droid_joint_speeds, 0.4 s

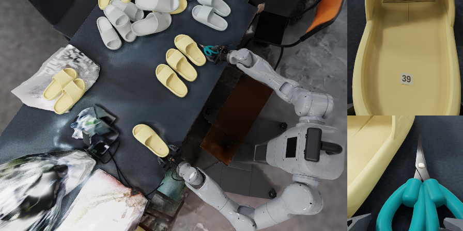R joints -95 -61 116 -90 28 41 1, 464 -550 13, 75 -31 -58, -37 -93 0, 57. L joints 51 -53 -39 -78 -51 30 1, 613 129 14, 71 -38 -59, -47 -88 0, 78. Camera 548 165 1355, 4 -19 -98, -98 -21 0

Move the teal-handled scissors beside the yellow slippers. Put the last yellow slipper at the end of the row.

[0.00, 0.00, 0.00, 0.00, 0.01, 0.00, -0.01, 0.98, 0.00, -0.01, 0.00, 0.00, 0.00, 0.00, 0.00, 0.61]
